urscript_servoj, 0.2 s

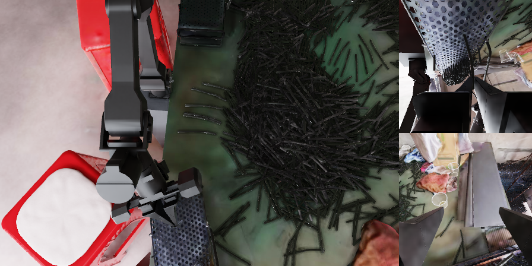R joints -1 70 73 -44 0 0, 352 -335 267, 75 -2 -66, -1 -100 1, 86. L joints -85 76 54 -18 -23 178, 101 -45 182, 46 -67 -58, 88 41 23, 2. Camera 153 -1 747, -2 26 -97, 100 9 0
servoj([-0.0109, 1.2232, 1.2764, -0.7719, 0.0047, -0.0021]) # right
rq_move(0) # right
servoj([-1.4831, 1.3286, 0.9467, -0.3065, -0.4098, 3.1031]) # left
rq_move(250) # left

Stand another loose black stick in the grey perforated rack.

servoj([-1.4843, 1.3339, 0.9326, -0.2906, -0.4126, 3.0991]) # left
rq_move(255) # left
